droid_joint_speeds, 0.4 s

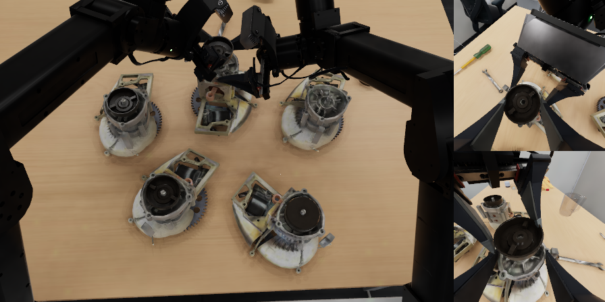R joints 17 126 93 -11 -59 -43, 465 -18 115, 10 93 -36, 99 -11 -1, 71. L joints -25 118 101 -30 26 26, 465 3 156, 35 -66 -67, -88 -47 1, 52. Camera 10 6 709, 42 -3 -91, -4 -100 1

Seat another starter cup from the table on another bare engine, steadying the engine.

[0.00, 0.00, 0.00, 0.00, 0.00, 0.00, 0.39, 0.00, 0.00, -0.05, 0.05, 0.00, 0.00, 0.87]
